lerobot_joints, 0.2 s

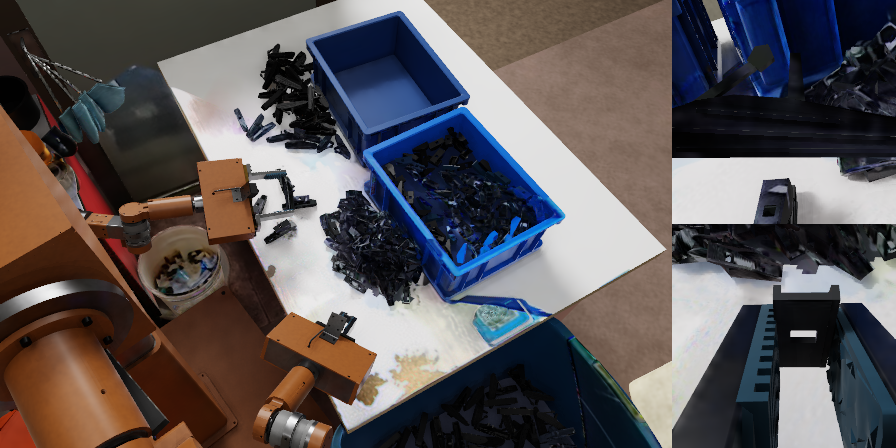R joints 90 -63 -110 -131 18 66 12, 335 -213 96, 72 32 -61, 40 -91 0, 13. L joints -66 -89 138 -108 83 23 -53, 411 76 100, 90 -40 -16, -43 -87 -26, 76. Camera 113 -465 988, 32 40 -86, 78 -63 0
{"right_j1.pos": 89.7, "right_j2.pos": -63.1, "right_j3.pos": -109.6, "right_j4.pos": -130.6, "right_j5.pos": 18.0, "right_j6.pos": 66.2, "right_j7.pos": 11.8, "right_grip.pos": 15, "left_j1.pos": -65.5, "left_j2.pos": -88.6, "left_j3.pos": 137.8, "left_j4.pos": -108.1, "left_j5.pos": 83.2, "left_j6.pos": 23.5, "left_j7.pos": -53.0, "left_grip.pos": 86}

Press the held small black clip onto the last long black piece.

{"right_j1.pos": 89.3, "right_j2.pos": -63.1, "right_j3.pos": -109.6, "right_j4.pos": -130.6, "right_j5.pos": 17.9, "right_j6.pos": 66.2, "right_j7.pos": 12.0, "right_grip.pos": 7, "left_j1.pos": -65.5, "left_j2.pos": -88.6, "left_j3.pos": 137.8, "left_j4.pos": -108.1, "left_j5.pos": 83.2, "left_j6.pos": 23.5, "left_j7.pos": -53.1, "left_grip.pos": 68}
